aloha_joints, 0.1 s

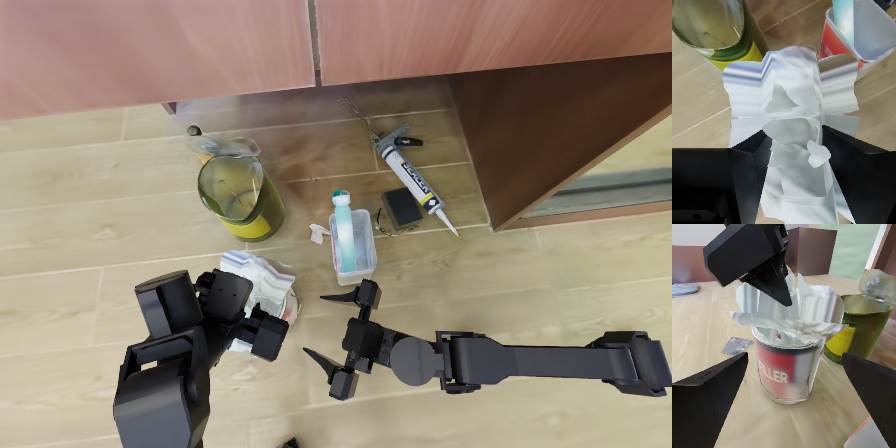R joints 61 51 36 -2 17 4, 204 33 256, 70 66 -28, 69 -72 1, 86. L joints -13 80 91 -74 11 36, 297 132 275, 39 -29 -88, -75 -65 -12, 39. Camera 164 14 828, 31 -16 -94, -47 -88 -1
[-0.219, 1.397, 1.580, -1.286, 0.197, 0.625, 0.45, 1.059, 0.888, 0.628, -0.031, 0.289, 0.076, 1.00]

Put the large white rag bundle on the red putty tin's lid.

[-0.198, 1.417, 1.591, -1.286, 0.204, 0.645, 0.00, 1.059, 0.888, 0.627, -0.031, 0.289, 0.076, 1.00]
